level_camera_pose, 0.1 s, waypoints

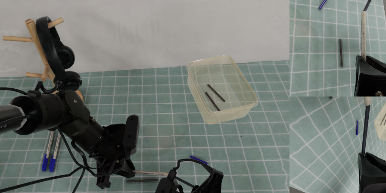R 104 534 138, 23 80 55, 39 -59 71, 4. L -55 540 191, 49 85 -22, -8 -20 -98, 8. Camera 641, -3 80 60, 100 4 0
R526633285523580555539441571004 L486635298549585478492480402008

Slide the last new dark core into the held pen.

R527633287514581557528441576000 L486635298549584478492479403000
